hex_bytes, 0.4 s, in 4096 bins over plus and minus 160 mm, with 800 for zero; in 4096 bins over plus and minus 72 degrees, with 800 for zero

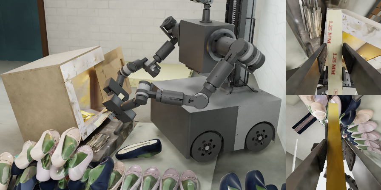R -162 661 1648, -12 30 -95, 64 75 16, 28. L -187 690 1606, -60 49 64, -67 -74 -6, 29. Camera 909, 0 34 94, 100 0 0

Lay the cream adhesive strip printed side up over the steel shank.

7FC802800800800800BF48008008007FD7FC800C0C
